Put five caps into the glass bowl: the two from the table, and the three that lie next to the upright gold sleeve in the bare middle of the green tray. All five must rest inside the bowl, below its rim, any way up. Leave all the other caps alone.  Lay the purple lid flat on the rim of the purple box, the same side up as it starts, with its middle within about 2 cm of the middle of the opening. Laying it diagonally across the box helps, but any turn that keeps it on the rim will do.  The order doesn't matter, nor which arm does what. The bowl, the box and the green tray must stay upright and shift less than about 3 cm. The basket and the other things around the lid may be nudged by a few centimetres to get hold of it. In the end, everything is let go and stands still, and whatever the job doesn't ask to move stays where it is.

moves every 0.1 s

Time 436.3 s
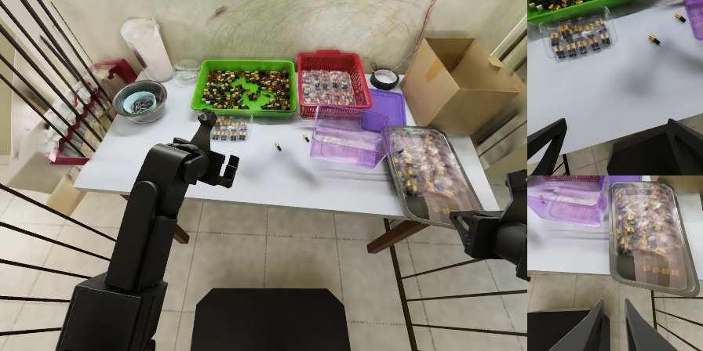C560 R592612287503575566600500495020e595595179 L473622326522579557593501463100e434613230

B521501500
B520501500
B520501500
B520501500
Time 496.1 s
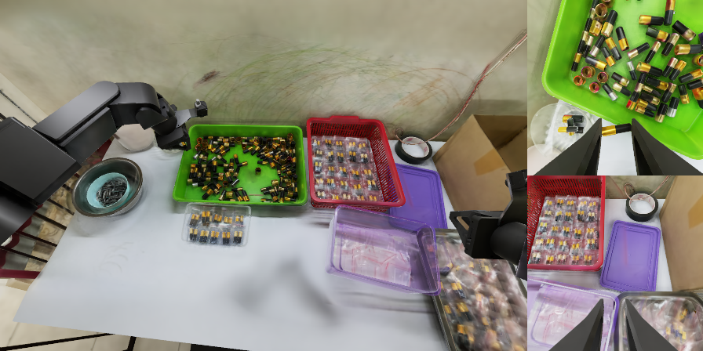C560 R592606289502575566600500497021e596589181 L447628348519597517537509407029e399564277

L445499542498494512490
L459504537498495510490
L478516524499497505500
L489525515
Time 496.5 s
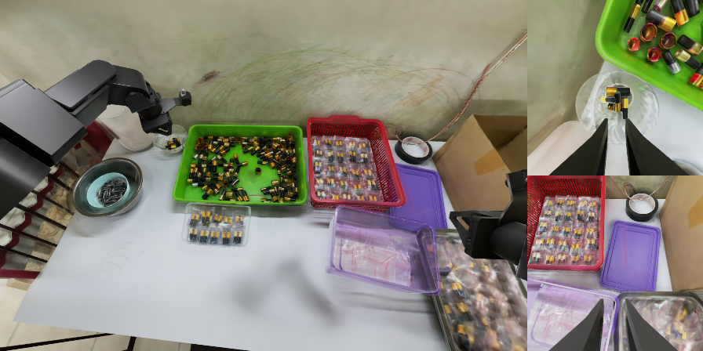C560 R592606289502575566600500497021e596589181 L430633362505599516540513409017e406556289

L495527507
L500500500500500500500
L500500500500500500500
L502499504502501497500
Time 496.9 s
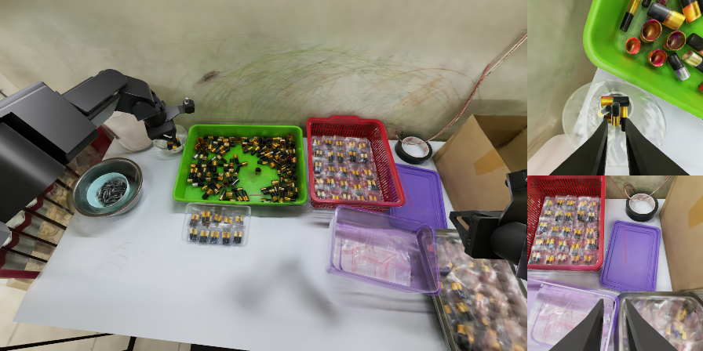C560 R592606289502575566600500497021e596589181 L430639362505599515539512409017e409557291

L494501501
L501496502
L504495504
L505494505
R507505505498502498500 L504484503
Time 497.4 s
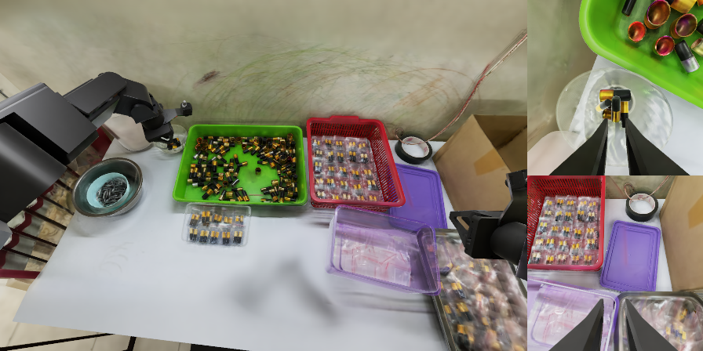C560 R592606289503575566600500496021e596590182 L428641361503599513540511409017e409557291

R513511510496504497500 L503474501
R520518518493505496500 L507462498504499497528
R526523525492507495500 L501456492505496498528
R534529530490509493500 L506460481509490495516
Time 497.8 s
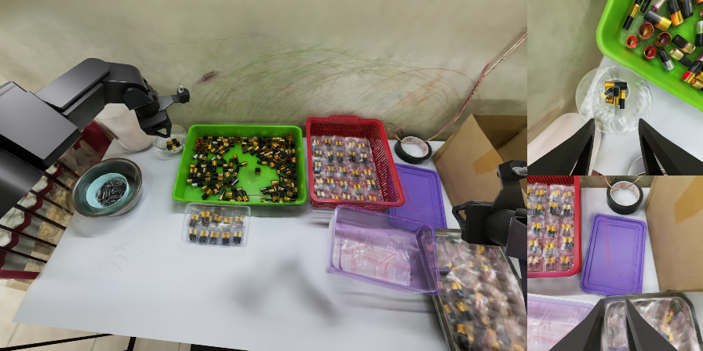C560 R600613295514580558599492488021e598593191 L430627360503598517547514413044e402558284

R536534531488510493500 L514467474513483492500
R533535529488509494500 L519473471512487493500
R529535524488509494500 L520474475511492494500
R521535517492505497500 L514479489507497496500
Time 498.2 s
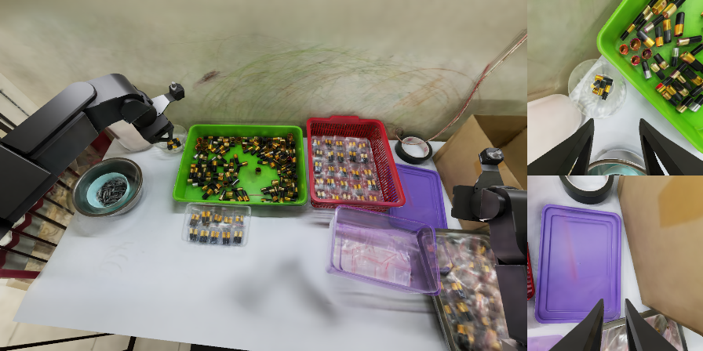C560 R613625305528586544595480478021e600597205 L435619351506595531565520426045e393565270

R515533513496502500500e507498516 L505486496504500498500
R514534506497501500500e506497508 L497493500
R511534505 L495495499
R508531504 L496496498
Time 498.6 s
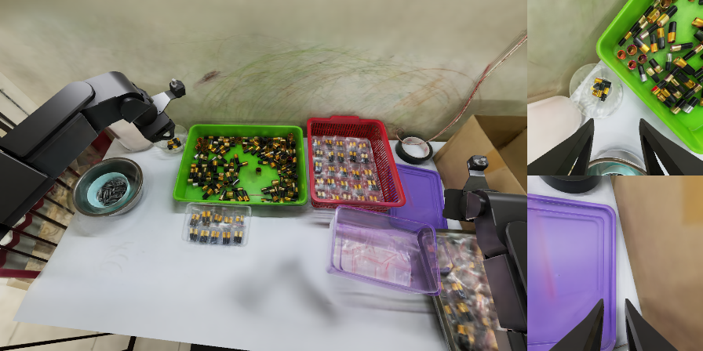C560 R618637307530586542595478477021e602596209 L436618351507594533565521427045e392565268

R505528503 L496496498
R502516503 L496497498
R500507502 L498498499
R498500503
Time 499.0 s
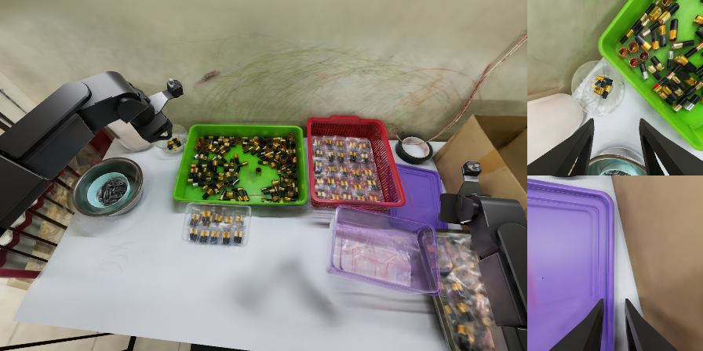C560 R620642308530586540595478477021e602597210 L435617350506594533565521427045e392565268

R498500503
R498500503
R498500503
R499500502
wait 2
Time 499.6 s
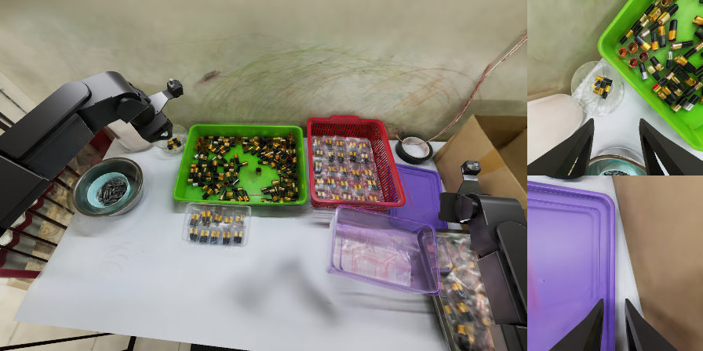C560 R620642308530587540595478478021e602597210 L435617350506594533565521427045e392565268

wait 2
R500503499
R501507498
R501506498
R500507497
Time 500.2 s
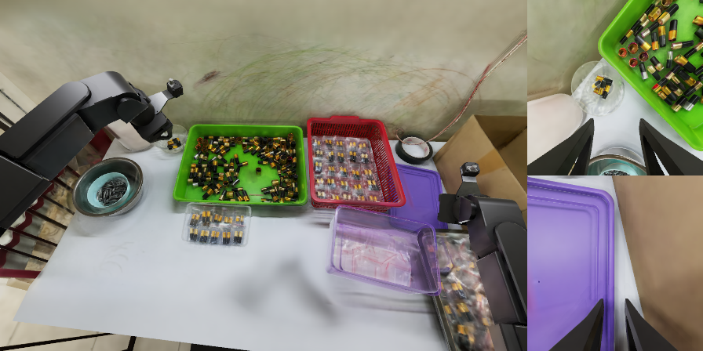C560 R620644308530586541595478478021e602597210 L435617350506594533565521427045e392565268

R499507498
R499509497
R498509497
R498509498
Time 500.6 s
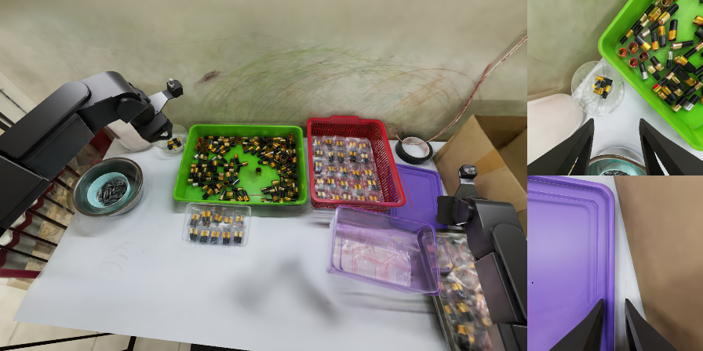C560 R621646308530586541595478478021e601597210 L435617350506594533565521427045e392565268

R498506498
R498504498
R498504497
R498504497
R498504497
R498504497
R497504497
R497504497
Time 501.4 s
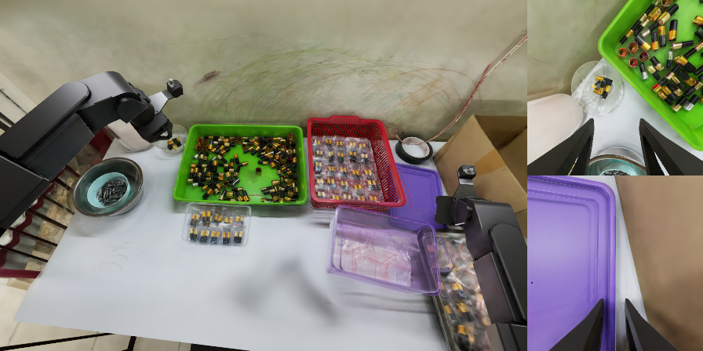C560 R620647308530586542595478477021e601597210 L435617350506594533565521427045e392565268

R498503498
R498503498499500501479
R498503498499500500479
R500501498499501500491
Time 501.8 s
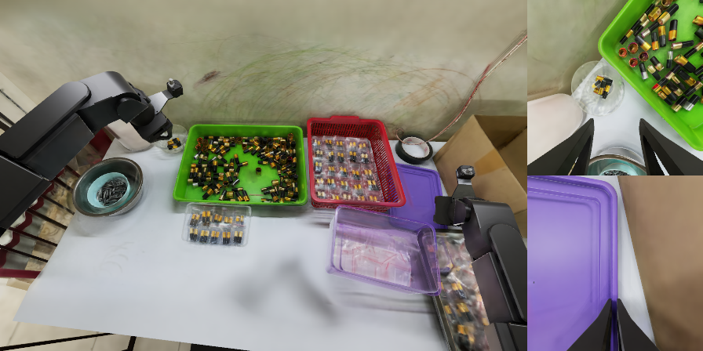C560 R620647309529586542595479478005e601597211 L435617350506594533565521427045e392565268

R500501498499500500495
R500501498499500500495
R500500499500500500495
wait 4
R502494505500497499495
R503489511500494498495
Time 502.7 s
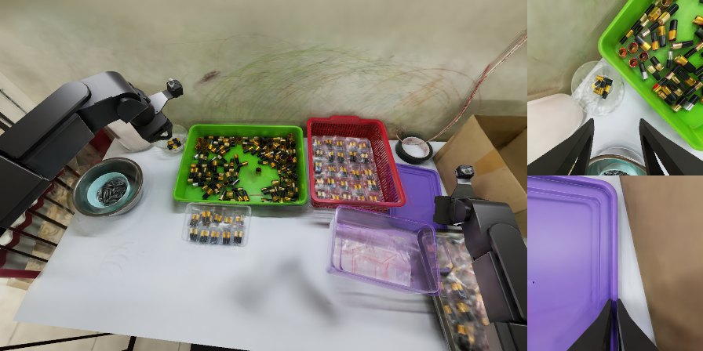C560 R619647309528586542596479480005e601597211 L435617350506594533565521427045e392565268

R506485513500491497495
R508481515500491496495
R511474514501493495495
R510470515502494494495
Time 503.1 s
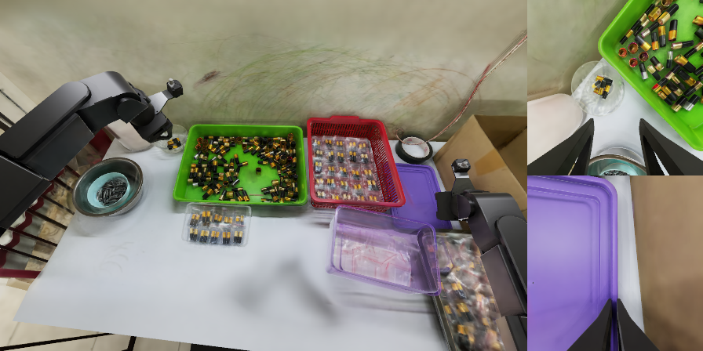C560 R620645311526587541596475491005e606595213 L435617350506594533565521427045e392565268

R507465510503496493495
R505461507503498491495
R503455508505498491495
R502455509505497492495
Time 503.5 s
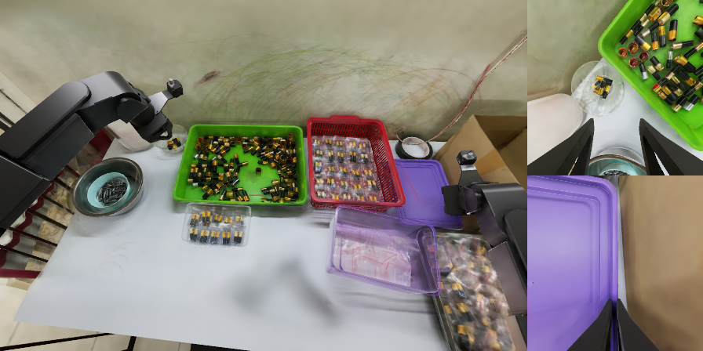C560 R621636312532586540594468493005e608593214 L435617350506594533565521427045e392565268

R504452512504496491495
R504450516504496491495
R504451519505495492495
R503452520506495493495
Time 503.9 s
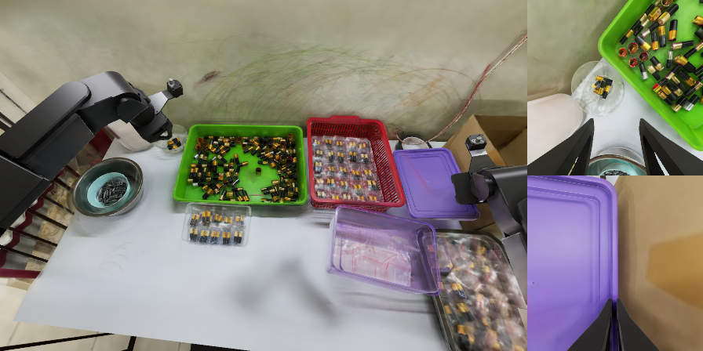C560 R622626314538584540592461496005e612591216 L435617350506594533565521427045e392565268

R503466513505497495495
R501477509505498497495
R500484506504498498495
R501484505504498498495
R501484505503499498495
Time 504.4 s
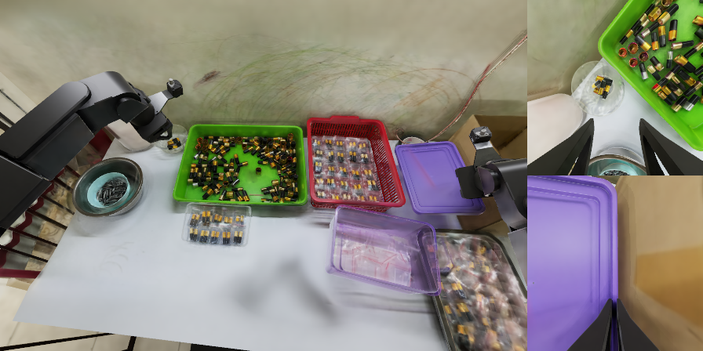C560 R622622316539582541591459497005e613590218 L435617350506594533565521427045e392565268

R501484504503499498495
R501487505503499498495
R502491503
R501495502
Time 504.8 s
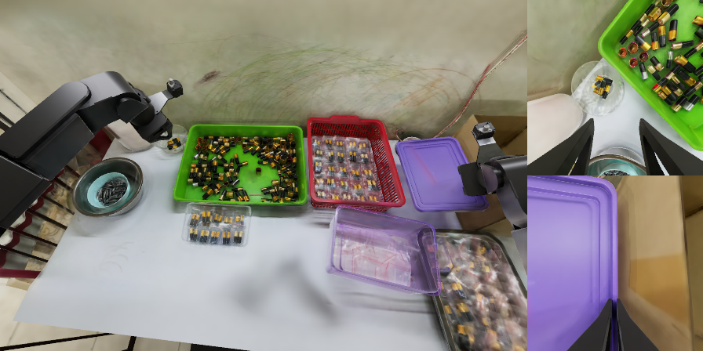C560 R623619317540581543590457497005e614589218 L435617350506594533565521427045e392565268

R501496501
R500497501
hold
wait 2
R494497493500500502495
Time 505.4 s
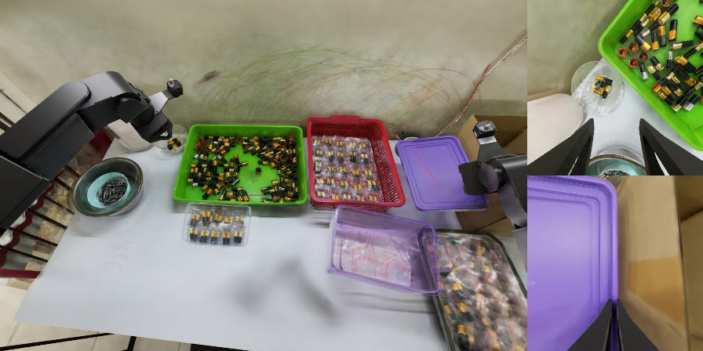C560 R622618318540580544590457497005e614589218 L435617350506594533565521427045e392565268

R487496486500500504495
R478495476501501506495
R471500466499501508495
R462503461499500509495
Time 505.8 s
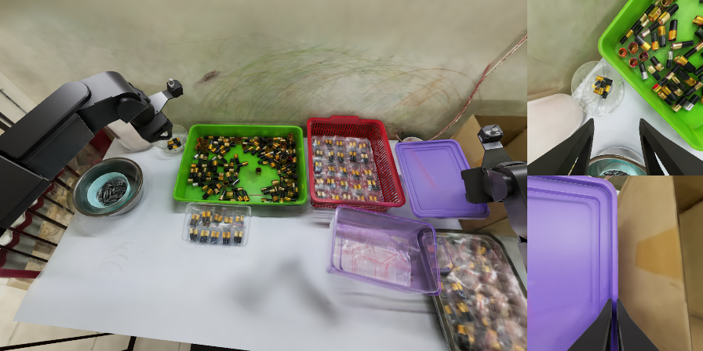C560 R615615309536582544593462495005e612590211 L435617350506594533565521427045e392565268

R460503459500500507495
R458505456500500507495
R458506455500501507495e481501459
R459506455500501507495e480498459
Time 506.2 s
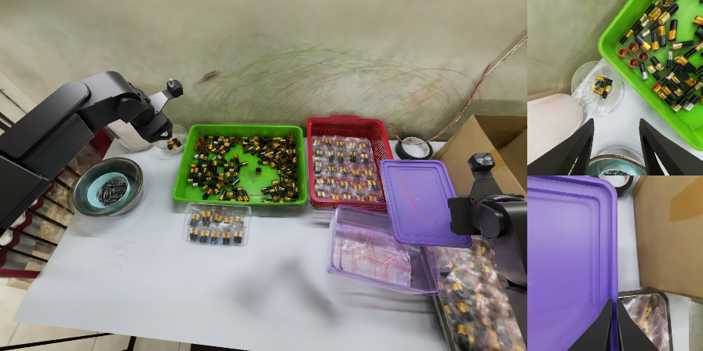C560 R601616294529585544595471493005e604592197 L435617350506594533565521427045e392565268

R456507455499498506495
R456507456499500507495
R458506457498500507495
R467506466499500506495
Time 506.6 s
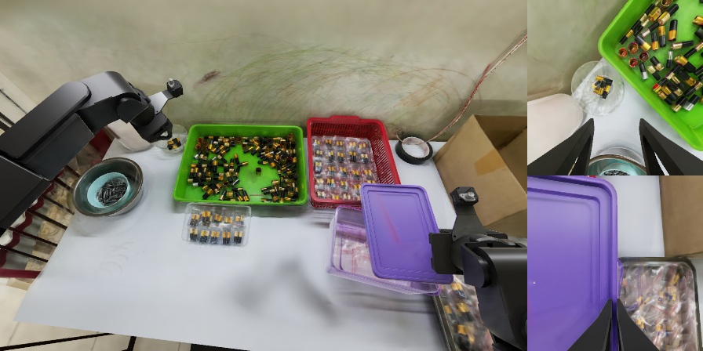C560 R587618279524586544597477494005e595591183 L435617350506594533565521427045e392565268

R473507472499500505495
R483510481498501503495
R487512486498500503495
R493515492
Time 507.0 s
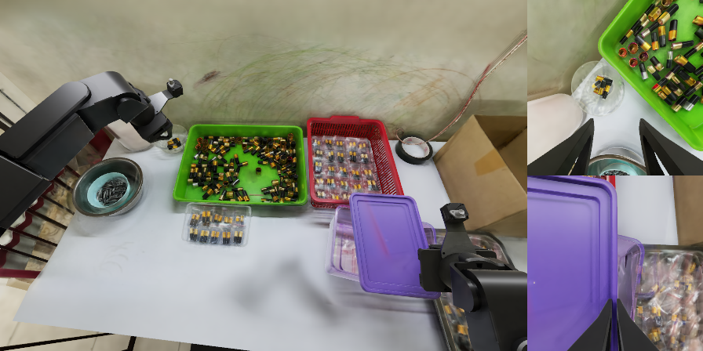C560 R581619274521586546598479494005e590590177 L435617350506594533565521427045e392565268

R496520491497501501495
R497516492497501501495
R497514491496501502495
R497510492497501502495
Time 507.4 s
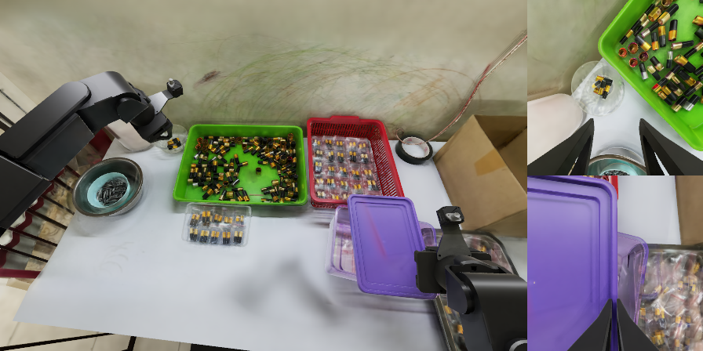C560 R581621274521586547598479494005e590589176 L435617350506594533565521427045e392565268

R498509493497501501495
R498509492496501501495
R498509492497501501495
R498507494
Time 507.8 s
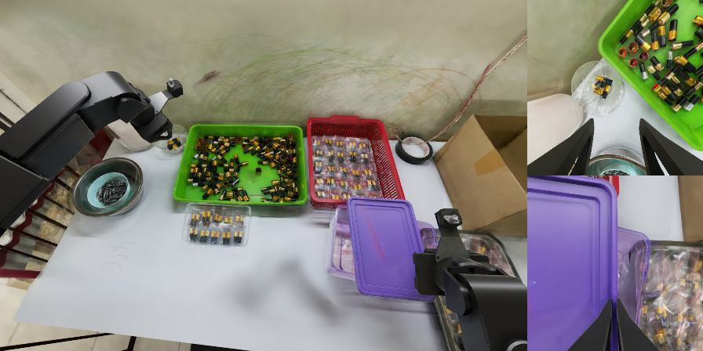C560 R580623273521587545598480494005e589589175 L435617350506594533565521427045e392565268

R498504496
hold
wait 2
R500500500500500500514
R500500500499500500509
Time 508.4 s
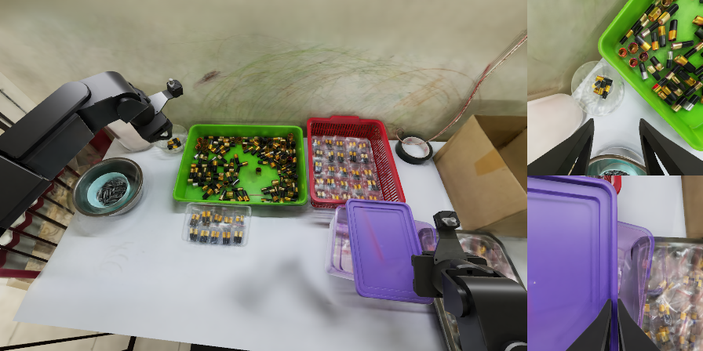C560 R580624272521587544598480494010e589589175 L435617350506594533565521427045e392565268

R500500500499500500507
R500498501
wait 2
R500490500
R500481499
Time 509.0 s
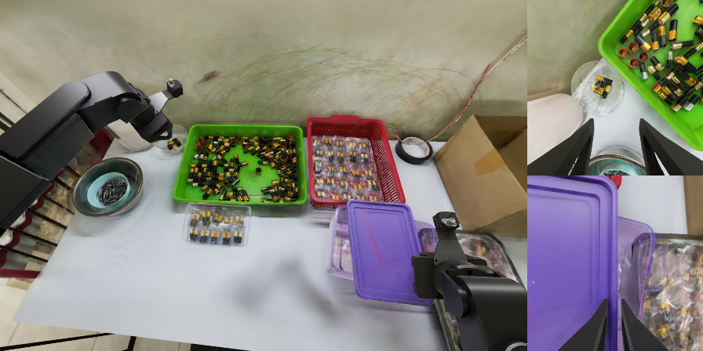C560 R580624271521589542598480494013e589589175 L435617350506594533565521427045e392565268

R501472501
R502466503504499499500
R511464510507497501536
R518465516509495504536
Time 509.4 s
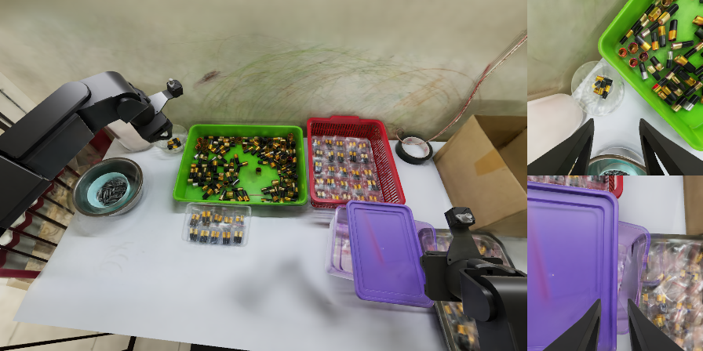C560 R580616271515589543599486495035e593587175 L435617350506594533565521427045e392565268

R534467526512492503523
R540470532515490505506
R548475529513491503500
R547484523509493503500
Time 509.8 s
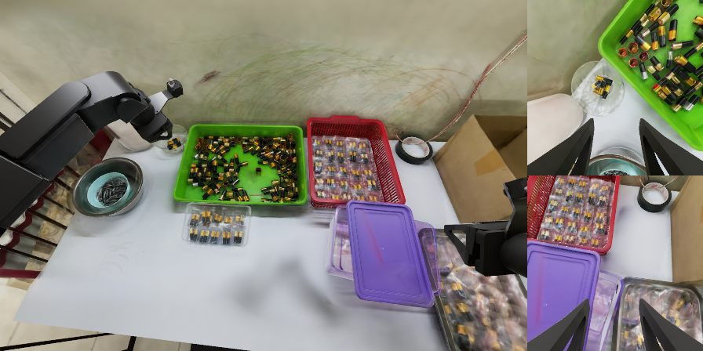C560 R591604284496578562600498509049e611576178 L435617350506594533565521427045e392565268

R540491517506495503500
R534492514505497502500
R521496507
R512498501
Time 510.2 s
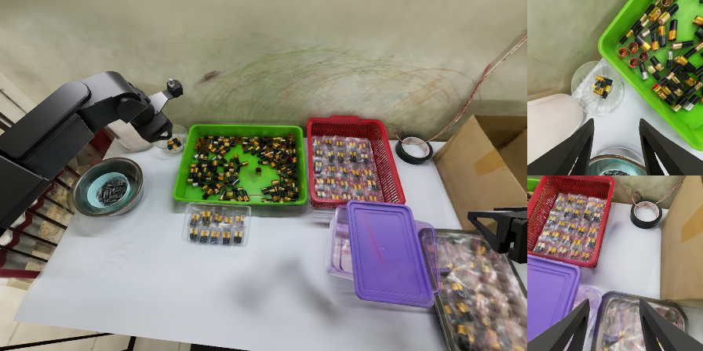C560 R600602288490574566599501514049e618570179 L435617350506594533565521427045e392565268

R504498500
R503497500
R503497500
R503497500
R502497500
R501498500
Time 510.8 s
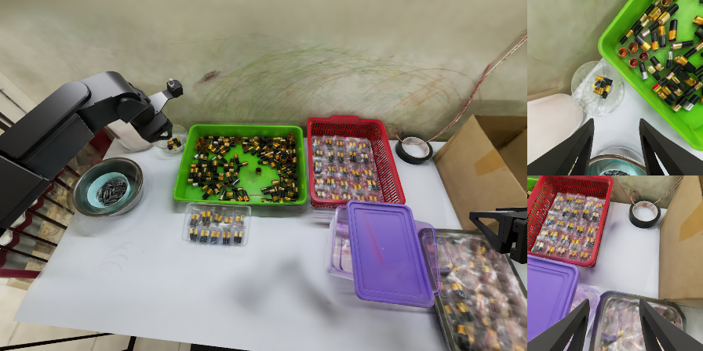C560 R601602288491574566599500514049e618570179 L435617350506594533565521427045e392565268

hold
hold
hold
hold
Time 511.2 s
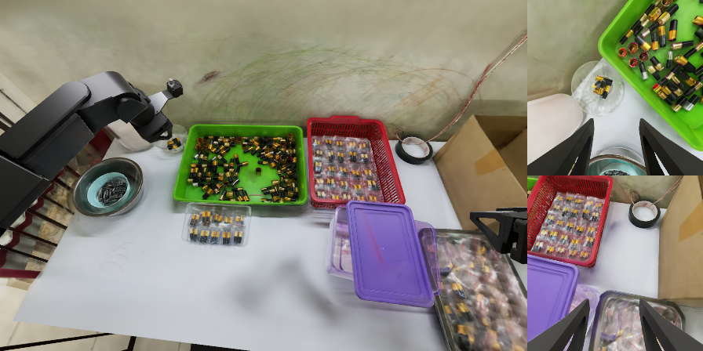C560 R601602288491574566599500514049e618570179 L435617350506594533565521427045e392565268

hold
hold
hold
hold
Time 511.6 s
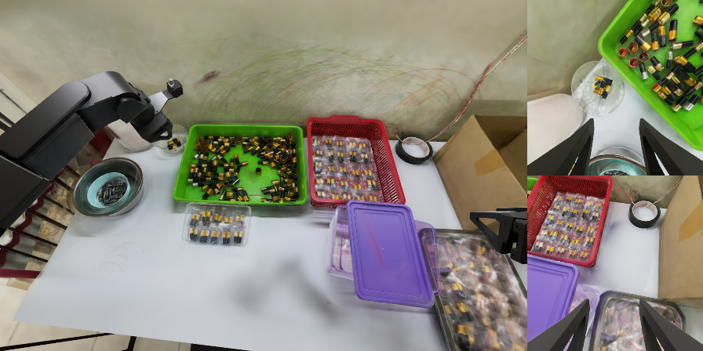C560 R601602288491574566599500514049e618570179 L435617350506594533565521427045e392565268

hold
hold
hold
hold
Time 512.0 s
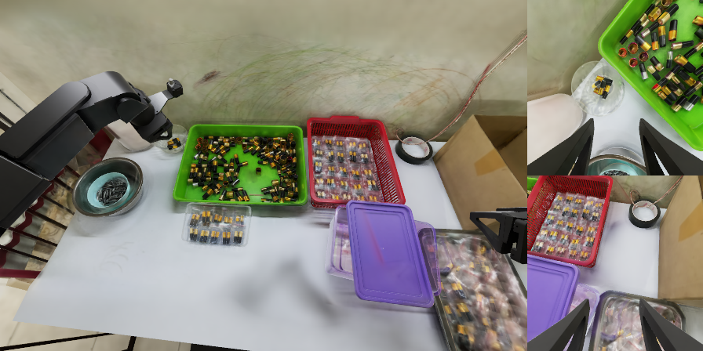C560 R601602288491574566599500514049e618570179 L435617350506594533565521427045e392565268

done
